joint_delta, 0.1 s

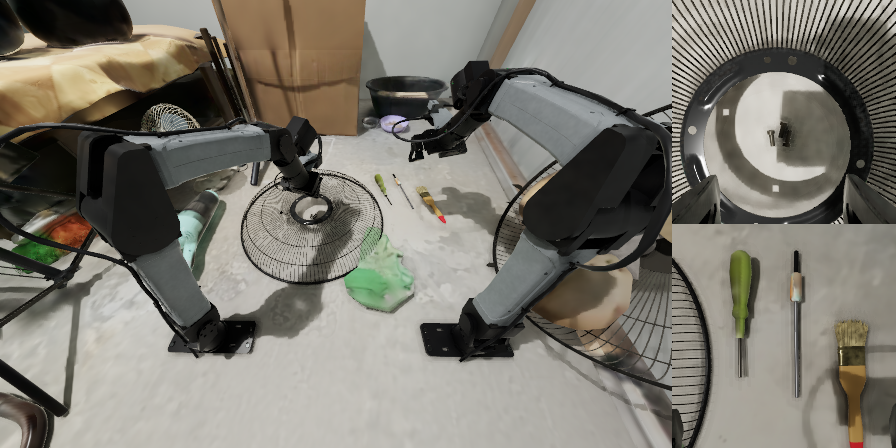R joints 3 105 105 -59 -5 -8, 456 -269 224, 50 11 -86, 22 -98 0, 98. L joints -30 107 90 -50 -4 -8, 391 98 135, 38 -14 -92, -35 -94 0, 59. Camera -69 -3 548, 62 2 -78, 1 -100 -1

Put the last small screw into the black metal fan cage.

done
